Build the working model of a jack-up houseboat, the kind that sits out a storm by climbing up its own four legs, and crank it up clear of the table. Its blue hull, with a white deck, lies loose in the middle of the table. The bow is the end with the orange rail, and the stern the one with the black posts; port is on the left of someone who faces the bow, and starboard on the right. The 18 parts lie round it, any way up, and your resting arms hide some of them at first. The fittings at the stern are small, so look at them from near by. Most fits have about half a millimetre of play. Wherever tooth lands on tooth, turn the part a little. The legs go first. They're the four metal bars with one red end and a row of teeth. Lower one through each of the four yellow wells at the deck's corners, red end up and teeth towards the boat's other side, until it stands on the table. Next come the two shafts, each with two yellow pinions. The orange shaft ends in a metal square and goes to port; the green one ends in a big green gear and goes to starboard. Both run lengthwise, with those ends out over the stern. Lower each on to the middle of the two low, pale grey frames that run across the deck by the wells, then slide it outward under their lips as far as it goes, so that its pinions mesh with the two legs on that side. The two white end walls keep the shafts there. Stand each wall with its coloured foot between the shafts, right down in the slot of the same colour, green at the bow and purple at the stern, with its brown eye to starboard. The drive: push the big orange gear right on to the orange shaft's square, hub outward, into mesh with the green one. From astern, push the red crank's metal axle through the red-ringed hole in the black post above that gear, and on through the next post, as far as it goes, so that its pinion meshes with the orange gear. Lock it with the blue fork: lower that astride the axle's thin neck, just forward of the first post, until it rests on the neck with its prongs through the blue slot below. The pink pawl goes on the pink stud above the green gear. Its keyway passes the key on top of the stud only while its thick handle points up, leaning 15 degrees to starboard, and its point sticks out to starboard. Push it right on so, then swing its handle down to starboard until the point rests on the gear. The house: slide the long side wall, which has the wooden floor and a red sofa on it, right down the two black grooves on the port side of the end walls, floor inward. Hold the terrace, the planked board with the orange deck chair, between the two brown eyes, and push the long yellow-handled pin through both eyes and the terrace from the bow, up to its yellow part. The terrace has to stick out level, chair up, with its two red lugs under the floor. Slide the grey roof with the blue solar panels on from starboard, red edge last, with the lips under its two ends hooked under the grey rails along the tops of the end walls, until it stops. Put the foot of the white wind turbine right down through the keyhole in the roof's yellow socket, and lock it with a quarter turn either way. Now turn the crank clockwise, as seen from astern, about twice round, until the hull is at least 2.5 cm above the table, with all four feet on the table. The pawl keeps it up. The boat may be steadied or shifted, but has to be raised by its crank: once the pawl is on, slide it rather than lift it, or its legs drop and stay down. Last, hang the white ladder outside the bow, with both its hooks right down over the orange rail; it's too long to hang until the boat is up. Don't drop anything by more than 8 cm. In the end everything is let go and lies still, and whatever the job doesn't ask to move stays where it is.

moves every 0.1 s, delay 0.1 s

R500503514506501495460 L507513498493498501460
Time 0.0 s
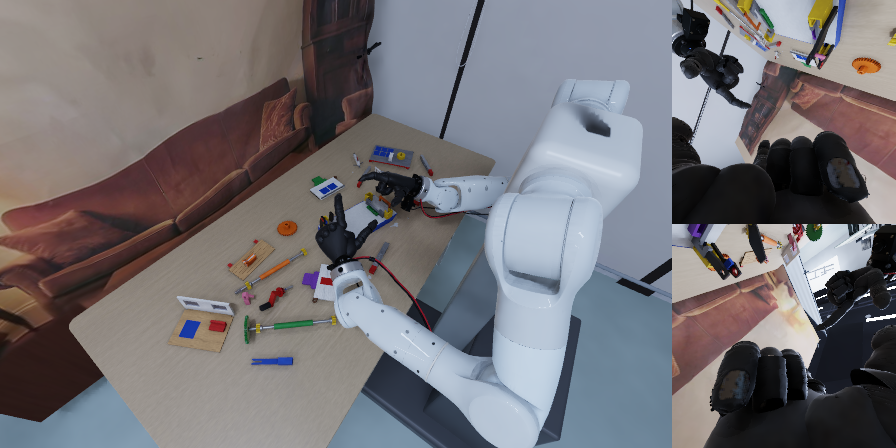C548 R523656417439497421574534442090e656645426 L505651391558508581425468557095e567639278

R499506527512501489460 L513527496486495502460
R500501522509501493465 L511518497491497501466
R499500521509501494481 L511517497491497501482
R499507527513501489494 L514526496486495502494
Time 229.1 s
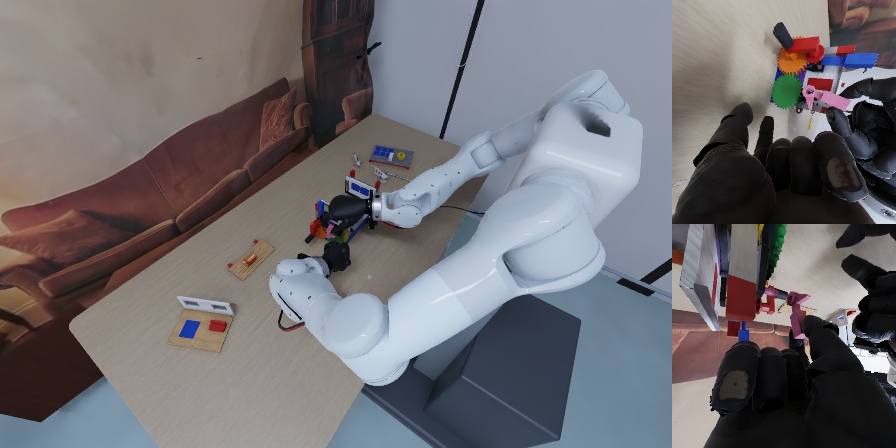C548 R490675402444568452578523442012e609636446 L493696389485590541585491552027e507613294

R502500504e506504498
R501501502e505505496
hold
hold
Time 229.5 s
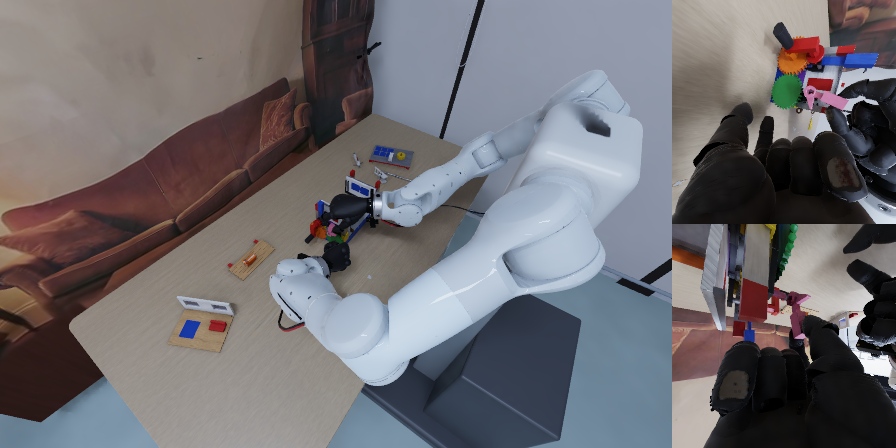C548 R490675403444568453578524442012e610637447 L493696389485590541585491552027e507613294

hold
R501500501
R502500502501499500491
R503500503
R503500504
R502500503
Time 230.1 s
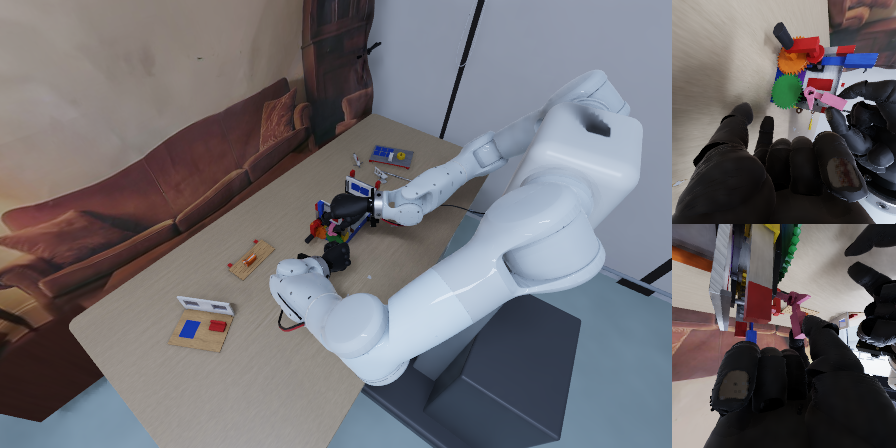C548 R491675404444568453578524443012e611637447 L493696389485590541585491552027e507613294

R502500503
R503500504e508504499
R504500505e509504499
R503501504
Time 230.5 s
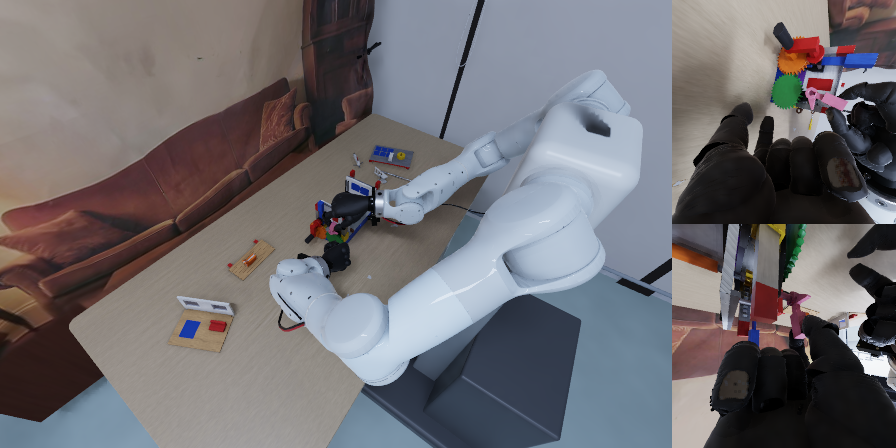C548 R492675405445568453579524443012e612637447 L493696389485590541585491552027e507613294

R501500502
hold
hold
R502500503
R504500506501500499491
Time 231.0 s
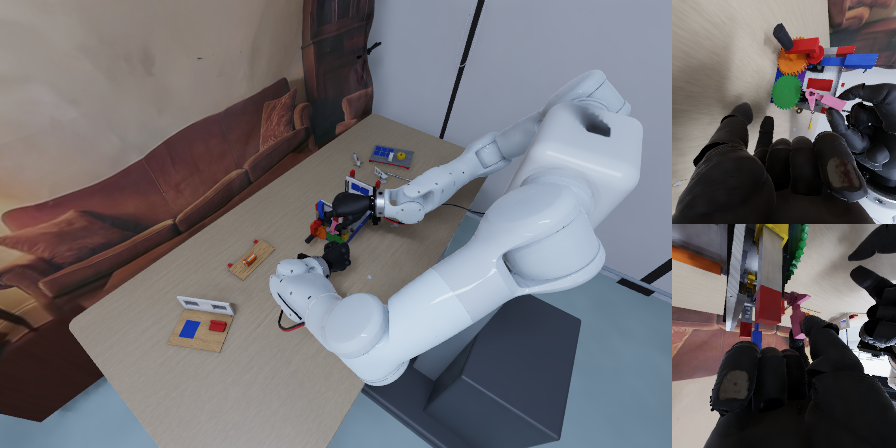C548 R492675406445568453579524443012e614637448 L493696389485590541585491552027e507613294

R504500506
R503500505
R503500505
R503500504
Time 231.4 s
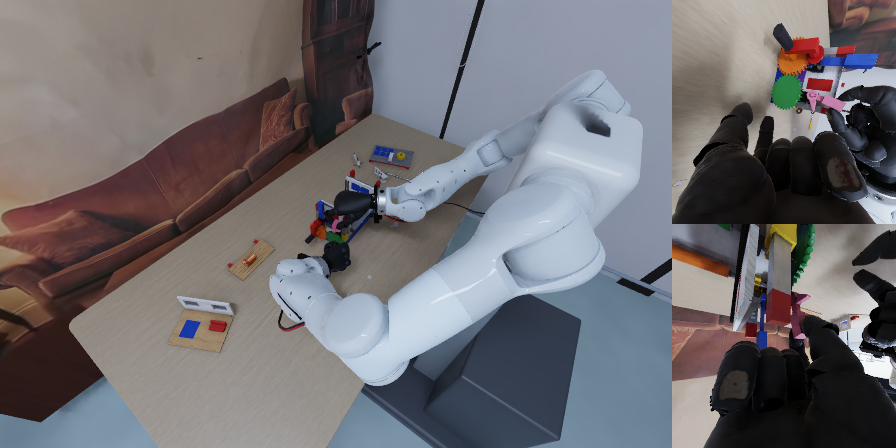C548 R494675408445569453579524443012e615637449 L493696389485590541585491552027e507613294

R502500503
Re503503497
Re503503497
hold
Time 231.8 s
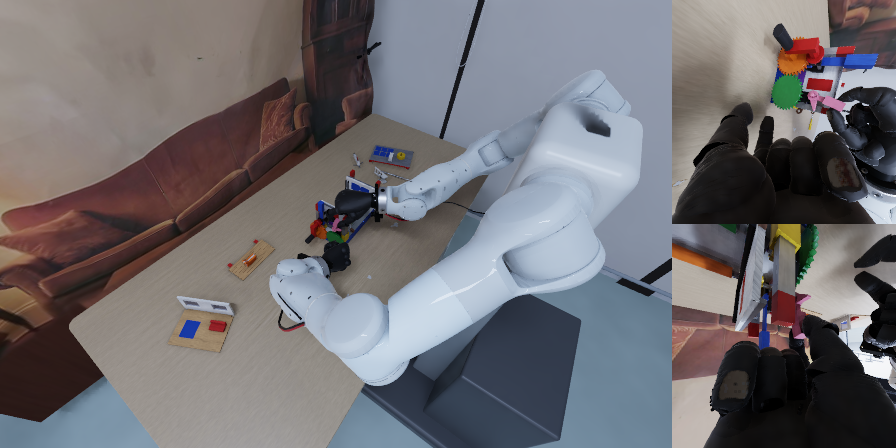C548 R494675409445569453579524444012e616637449 L493696389485590541585491552027e507613294

hold
hold
R501500498505501505491
R503501497510502509491
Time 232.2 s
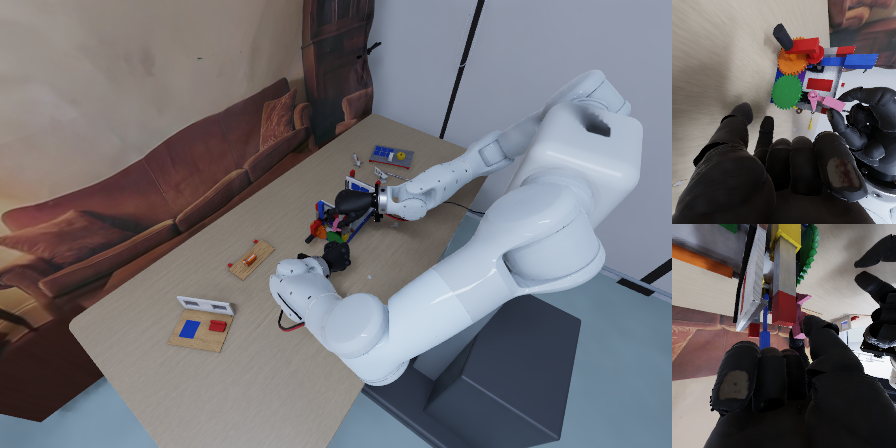C548 R494675409443569456577528443012e617638448 L493696389485590541585491552027e507613294

R505503494510501512491
R505503494509500513491
R505503495509500513491
R504504495509500513491e511514479
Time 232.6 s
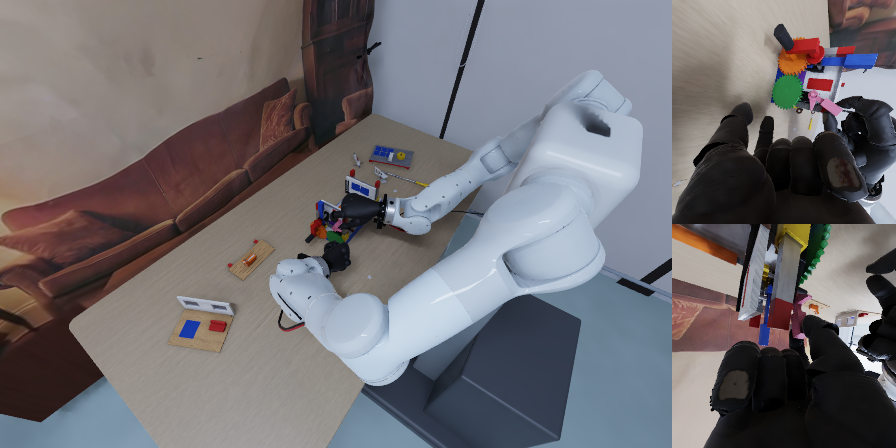C548 R496676408430563466570549448012e619641443 L493696389485590541585491552027e507613294

R504504495509500513491e511514476
R504504496508500512491
R504505498505500507514
R503504499501500502510
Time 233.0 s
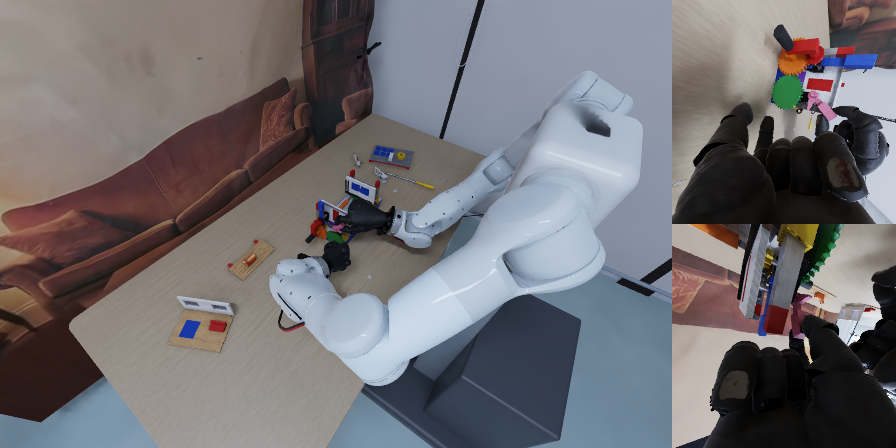C548 R497677407421555473561565454012e622645437 L493696389485590541585491552027e507613294

R503504499500500500508
R503503500e508504492
R503504500500500500506e509505490
R503505501499501499505
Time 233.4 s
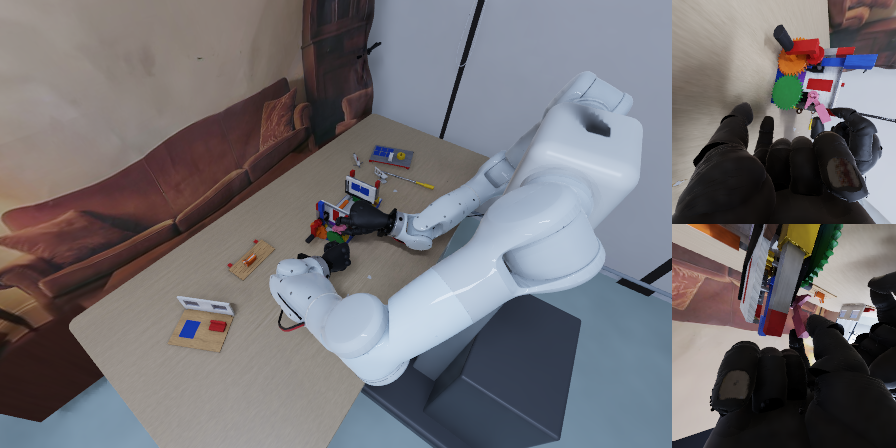C548 R499678406420554473560566455020e624646435 L493696389485590541585491552027e507613294

R502504500499500500506
R502504500500500500505
R502505500500500500506
R502504500500500500505
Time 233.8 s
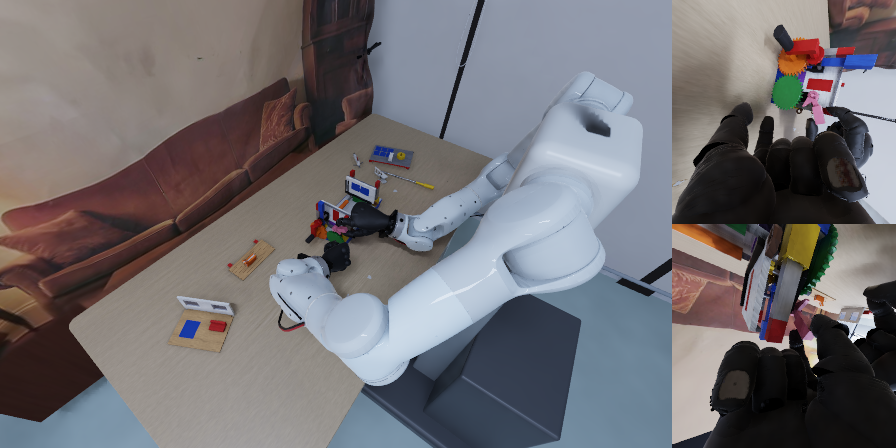C548 R500680407421555473560565455026e625647434 L493696389485590541585491552027e507613294

R501505500500500500506
R501505501500499500505e505503492
R500506501499499500506e505503491
R500507504499501500505
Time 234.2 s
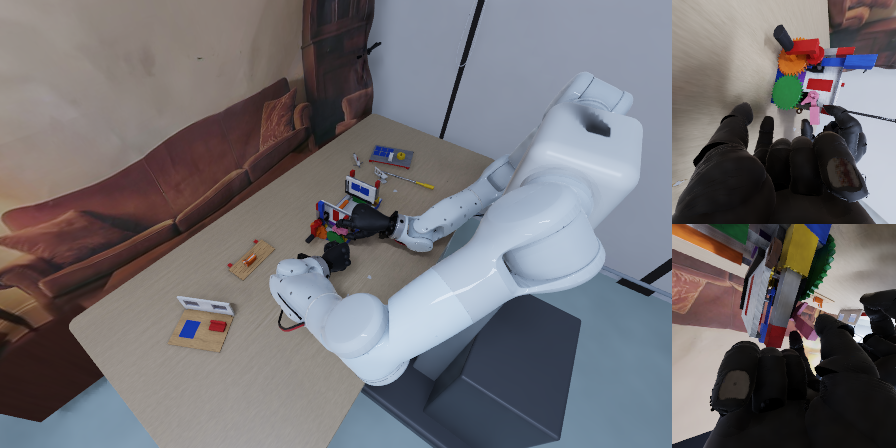C548 R500682407421555473561566455033e626647432 L493696389485590541585491552027e507613294

R500504502
hold
hold
hold
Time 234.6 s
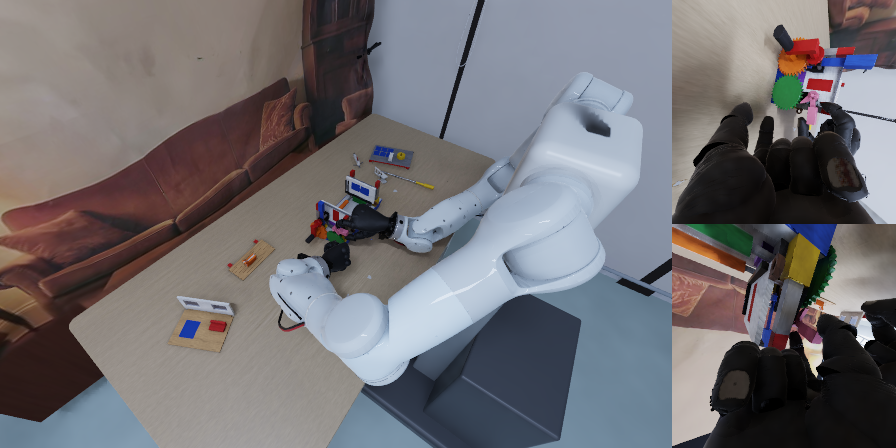C548 R500683408421555473560565455036e626648431 L493696389485590541585491552027e507613294

hold
R501500498 L487496494501496502493
R502501497 L474491488501492503493
R503501496 L468488484501490504500
R502501497 L483493491501495502500
R502501497 L484494491501495502500
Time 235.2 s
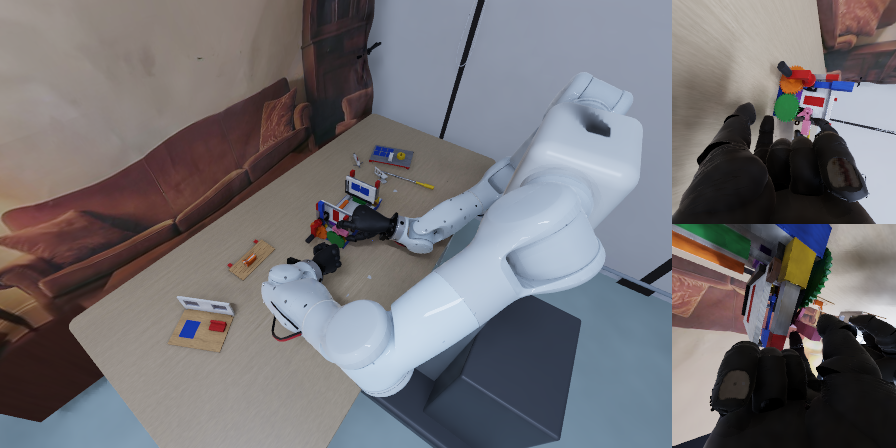C548 R501684408421555473560565454036e627648431 L483692384477589540579493561023e508610290

R503501497 L476493488501492503500
R504501496 L468491483501490504500
R503501497 L482495490501494502500
R504500496 L482496490501494502500
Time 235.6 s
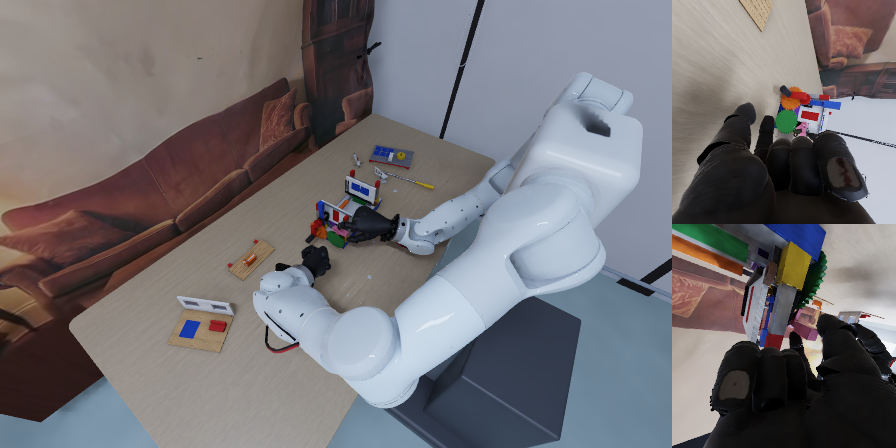C548 R502684406421554473560565454036e628648430 L473689379469587538572496569023e508607285

R506499495 L475495487501492503500
R507500493e509502493 L467494483501490504500
R505501496e507502493 L481496490501494502500
R508499495 L482497490501494502500
